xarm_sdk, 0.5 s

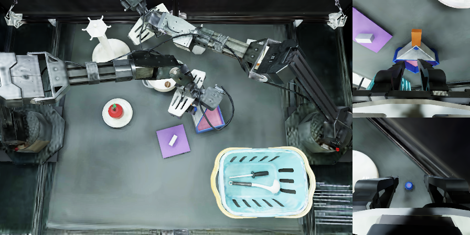R 373 125 51, 46 46 -76, 71 -70 1, 39. L 74 -62 85, -29 -35 -89, 86 -51 -7, 23. Camera -120 0 850, 21 0 -98, 0 -100 0
right.set_servo_cartesian([373.1, 124.6, 51.4, 179.5, -40.2, 45.9])
right.set_gripper_position(553)
left.set_servo_cartesian([73.6, -62.0, 85.2, -175.2, 26.7, 61.6])
left.set_gripper_position(325)

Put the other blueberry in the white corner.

right.set_servo_cartesian([370.0, 126.7, 15.2, 179.6, -39.5, 45.9])
right.set_gripper_position(568)
left.set_servo_cartesian([13.1, 7.6, 98.2, -170.9, 11.8, 92.6])
left.set_gripper_position(540)
